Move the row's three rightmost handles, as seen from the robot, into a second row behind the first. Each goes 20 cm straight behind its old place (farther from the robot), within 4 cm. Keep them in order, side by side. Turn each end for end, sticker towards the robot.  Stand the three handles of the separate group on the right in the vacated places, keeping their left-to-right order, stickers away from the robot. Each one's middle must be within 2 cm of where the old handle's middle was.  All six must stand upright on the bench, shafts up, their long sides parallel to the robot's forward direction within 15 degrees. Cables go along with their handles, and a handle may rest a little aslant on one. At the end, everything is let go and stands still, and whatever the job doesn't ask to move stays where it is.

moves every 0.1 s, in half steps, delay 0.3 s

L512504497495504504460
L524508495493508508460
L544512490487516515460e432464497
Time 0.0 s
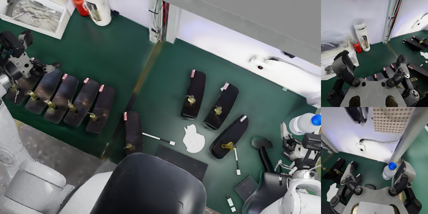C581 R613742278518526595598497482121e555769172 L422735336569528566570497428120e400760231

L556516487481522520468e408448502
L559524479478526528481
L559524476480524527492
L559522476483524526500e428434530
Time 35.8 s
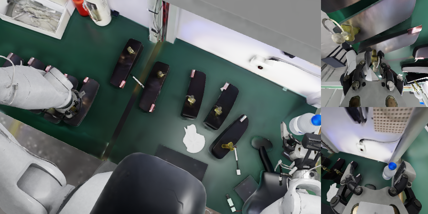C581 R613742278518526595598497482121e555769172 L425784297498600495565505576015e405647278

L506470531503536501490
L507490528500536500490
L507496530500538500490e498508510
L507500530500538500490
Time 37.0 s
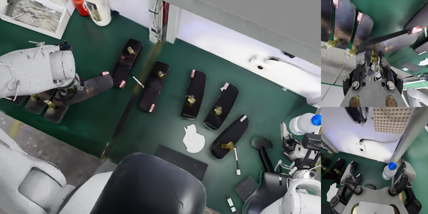C581 R613742278518526595598497482121e555769172 L431773313495600499600505507015e410642276

L510500526500538500490
L510500526500538500490
L509500529500538500490
L511500528500538500490
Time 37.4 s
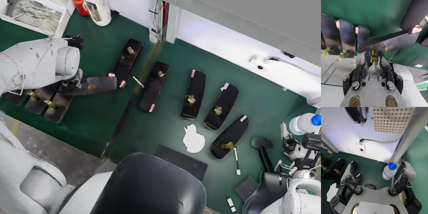C581 R613742278518526595598497482121e555769172 L434773319495600499598505479015e413643279

L510500526501536502490
L510500526501538502490
L510500526500538500490e501510511
L513500527500536500490e499512512
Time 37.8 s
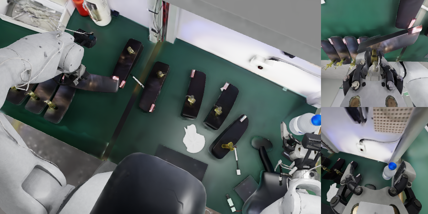C581 R613742278518526595598497482121e555769172 L436773324495600501588505452015e415644281

L515500526500536500490
L515500526500538500490
L513500527500538500490
L513500527500538500490
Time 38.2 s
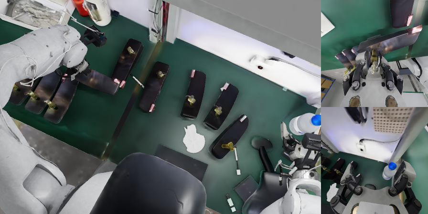C581 R613742278518526595598497482121e555769172 L439772329496600502571505429015e417646283

L515500526501538502490
L516500528501536502490
L517500527500538500490e493516512
L517500525502538499490e488516512
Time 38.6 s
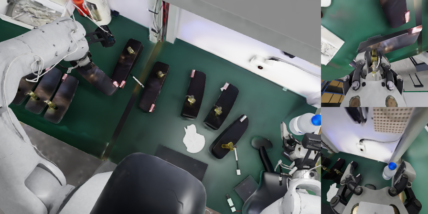C581 R613742278518526595598497482121e555769172 L442772333496600503550505414015e419648285

L518500524501536497490
L518500524499536498490
L517500525500536500490
L518500524500538500490
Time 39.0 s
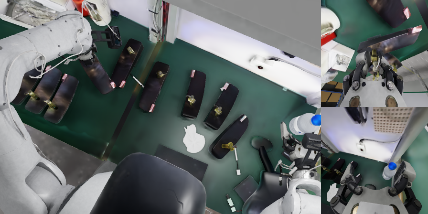C581 R613742278518526595598497482121e555769172 L445772339497600505520505402015e419651288

L518500524500538500490
L520500524500536500490
L520500524499536498490e491524513
L520504524499538498490e490526516
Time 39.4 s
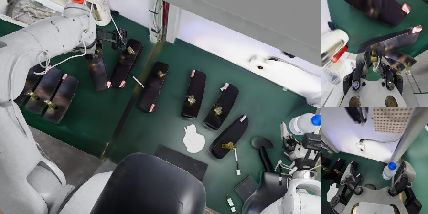C581 R613742278518526595598497482121e555769172 L448772343498600505495505400015e420654290

L522508523501536497490
L524518522500536500490
L522528523500536500490
L518538518499532498490
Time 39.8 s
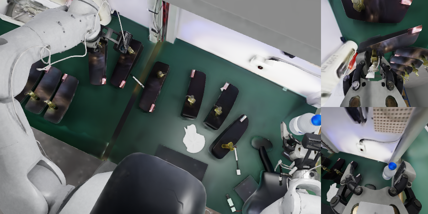C581 R613742278518526595598497482121e555769172 L452773348500600505464505407015e419659293

L512540512499524498490
L509536509500516500490e533520513
L509526509500512500490e537510509
L503520507499512503490
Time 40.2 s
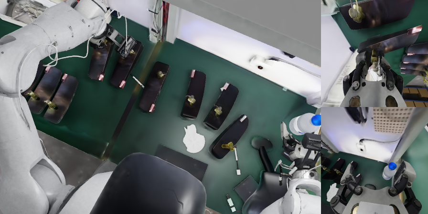C581 R613742278518526595598497482121e555769172 L455779352502600505443505418015e422665296

L499518507501510502490
L503516505500508500490
L504514505500506500490
L504512505500506500490e523504502
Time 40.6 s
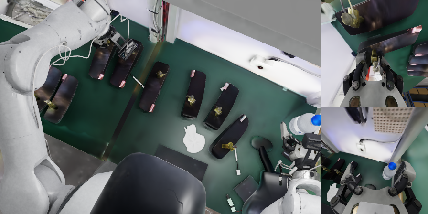C581 R613742278518526595598497482121e555769172 L457783353502600505437505423015e426668298

L504512505500508500490e525504501
L499512507501508502490
L497508504
hold
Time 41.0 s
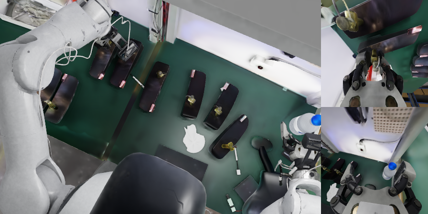C581 R613742278518526595598497482121e555769172 L458786354503600504433505426015e429670299

hold
hold
L500500500500500500540
L500500500500500500540
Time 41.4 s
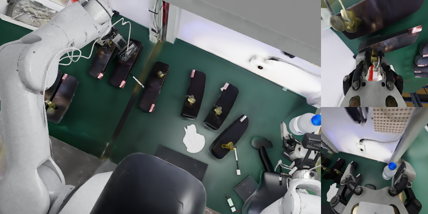C581 R613742278518526595598497482121e555769172 L458788354502600504432505427015e430671299

L500500500500500500535
L500500500500500500516
hold
hold
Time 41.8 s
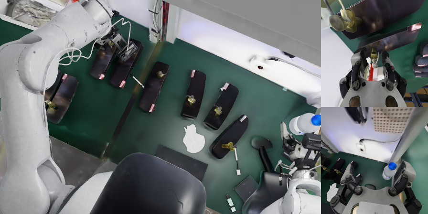C581 R613742278518526595598497482121e555769172 L457788354502600504431505427053e430671299

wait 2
L499478498
L499456498
L501422493
L501400488
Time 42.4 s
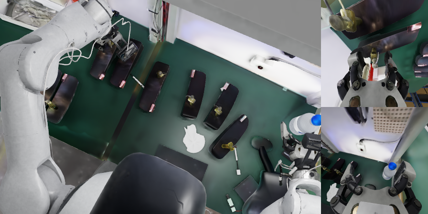C581 R613742278518526595598497482121e555769172 L457787354502600504431505427057e430670299

L522420481499498498500
L541452469496496497500
L553482457495496498500e542472482
L558494459495496498500e552478484
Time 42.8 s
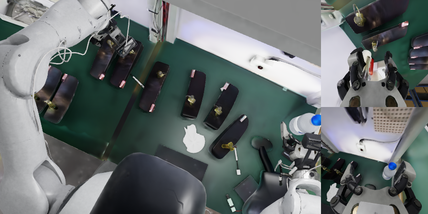C581 R613742278518526595598497482121e555769172 L458771353502600504432505427057e429661295

L551502458494496501500
L551504458494496501500
L556504455493496499500
L558504455495496498500
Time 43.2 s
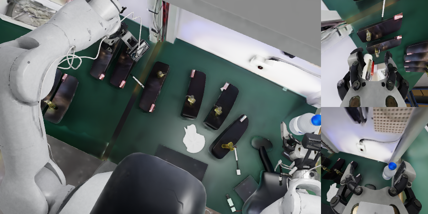C581 R613742278518526595598497482121e555769172 L470767345505600501435504424057e435655291

L556504455495498498500
L557504457495498498500
L557504457495496498500e548494484
L556504455493496499500e547496482
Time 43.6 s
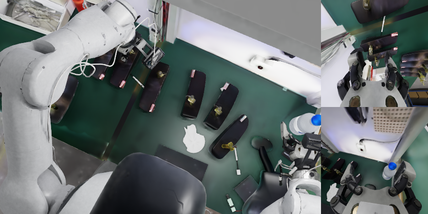C581 R613742278518526595598497482121e555769172 L481768337506600497438502421057e442654289

L554504459495498498500
L555504458495498498500
L558504455495496498500
L556504455495496498500
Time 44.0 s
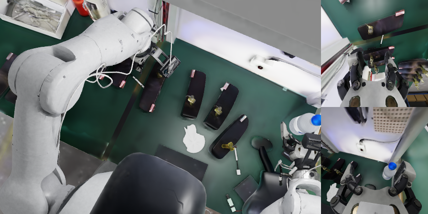C581 R613742278518526595598497482121e555769172 L495768327509599493441500419057e451653286

L555504458495496498500
L557504457495496498500
L557504457495498498500
L554504459495498498500e519512498
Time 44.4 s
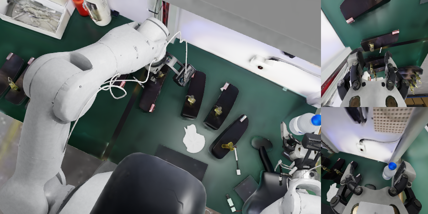C581 R613742278518526595598497482121e555769172 L507768319512599489444498417057e458653283

L532504474e504510505
L531502476496498497500
L532502478496498497500
L531504476497500499500
